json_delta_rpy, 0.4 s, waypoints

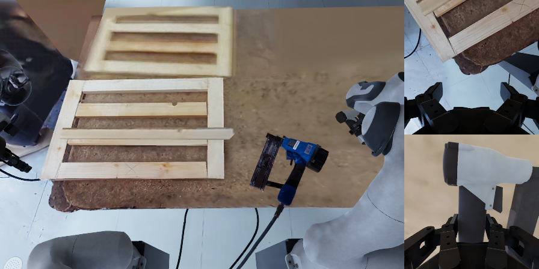R 504 -635 64, -2 2 -100, 43 -90 -3, 38. L 274 619 317, 0 0 -100, -50 -86 0, 85. Camera -43 25 1069, 47 1 -88, -1 -100 -2

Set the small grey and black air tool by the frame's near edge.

{"right": {"position": {"x": 24.8, "y": 48.9, "z": 57.3}, "rotation": {"roll": -1.3, "pitch": -1.1, "yaw": -0.5}, "grip": 0.00}, "left": {"position": {"x": -0.1, "y": -0.1, "z": 0.3}}}
